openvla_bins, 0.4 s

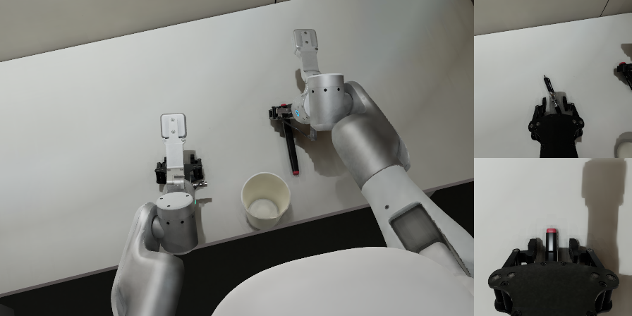R 103 -91 1231, -17 0 99, 98 -7 17, 40. L -113 9 1194, -7 -38 92, 99 -10 4, 44. Camera 1125, 0 -38 -93

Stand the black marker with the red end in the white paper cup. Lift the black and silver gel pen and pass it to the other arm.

127 128 130 129 128 129 0 128 127 131 129 128 129 0
